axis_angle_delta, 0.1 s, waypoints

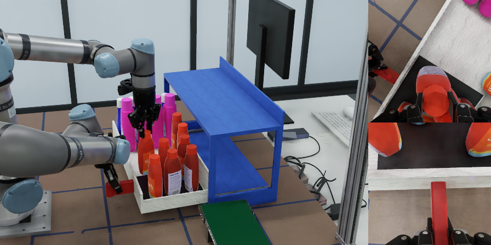R 358 355 66, 31 1 -95, 6 -100 0, 18. L 468 428 232, 0 0 -100, 80 60 0, 35. Camera 269 -1102 1005, 19 88 -43, 98 -21 0

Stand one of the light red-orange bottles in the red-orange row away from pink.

right position: 0.0 0.0 0.4; rotation: 0.70 -0.72 0.03 0.6; gripper: 0.0
left position: 2.2 3.6 1.2; rotation: 0.00 0.00 -1.00 39.8; gripper: 0.0
